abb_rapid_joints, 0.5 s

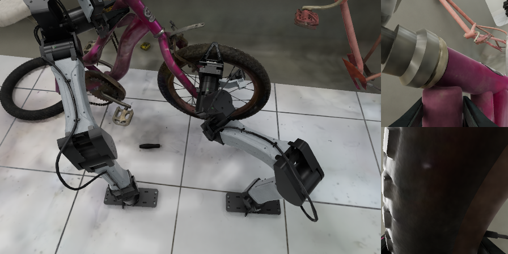R joints 47 78 52 60 49 62, 344 -50 432, 93 -12 36, 35 -6 -93, 57. L joints 23 91 108 -3 79 19, 382 207 547, 55 -84 5, -69 -48 -53, 33. Camera -188 -11 918, 49 3 -87, 6 -100 0
T_ROB_R: MoveAbsJ [47.1,78.3,51.9,59.9,49.3,62.4], vmax, fine, tool0;
T_ROB_R: g_MoveTo 57.1;
T_ROB_L: MoveAbsJ [22.5,91.1,107.9,-3.0,78.6,18.6], vmax, fine, tool0;
T_ROB_L: g_MoveTo 33.1;

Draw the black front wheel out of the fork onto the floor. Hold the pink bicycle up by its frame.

T_ROB_R: MoveAbsJ [45.9,77.8,45.4,61.2,48.1,64.6], vmax, fine, tool0;
T_ROB_R: g_MoveTo 15.8;
T_ROB_L: MoveAbsJ [22.1,90.2,108.3,-1.6,75.2,19.4], vmax, fine, tool0;
T_ROB_L: g_MoveTo 0.4;
